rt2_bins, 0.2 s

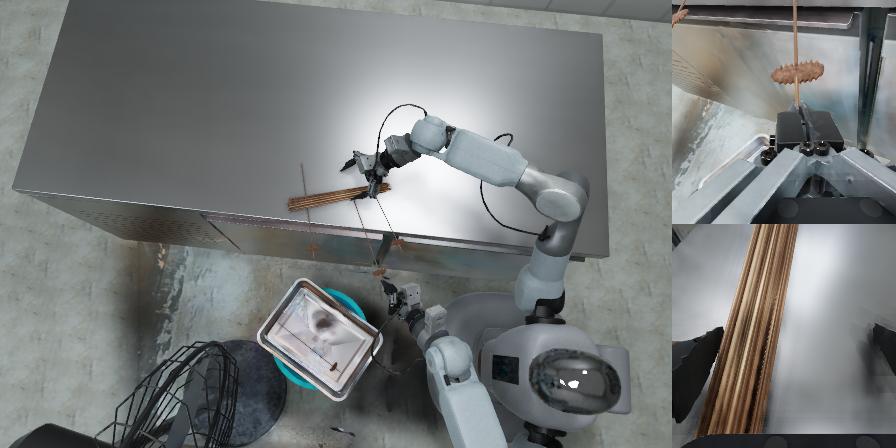R 587 -463 805, 69 33 -64, 43 -90 0, 92. L 452 -192 808, 52 -60 -60, -85 -40 -33, 1. Camera 560 -28 2072, 3 -24 -97, -99 -12 0

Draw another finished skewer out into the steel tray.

0 128 128 128 128 128 128 0 110 163 127 128 128 128 255
